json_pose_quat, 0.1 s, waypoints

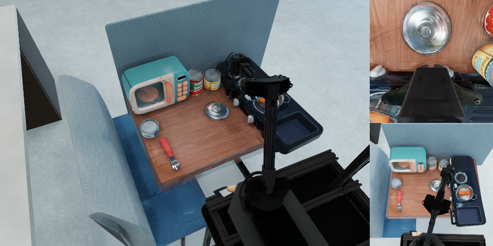R 394 -98 55, 1 0 -100, 99 14 1, 9. Camera -198 291 752, 58 -20 -78, -34 -94 0
{"arm": {"position": [0.394, -0.098, 0.055], "rotation": [0.002, 0.655, 0.756, 0.005], "gripper": 0.009}}

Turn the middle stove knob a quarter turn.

{"arm": {"position": [0.390, -0.111, 0.045], "rotation": [0.002, 0.652, 0.758, 0.001]}}
